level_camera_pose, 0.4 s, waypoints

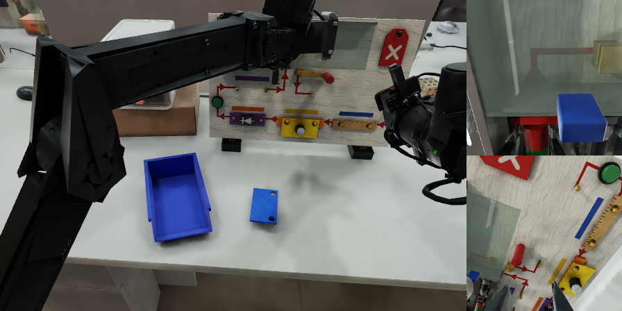R 260 262 427, -1 27 96, 46 85 -24, 30. L 84 207 597, 6 25 97, -2 97 -25, 24. Camera 483, 1 67 74, 100 -1 0
R565566357499527596546585476030 L521552399506525597498597475024

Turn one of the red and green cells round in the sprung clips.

L521552397506526596497597474022
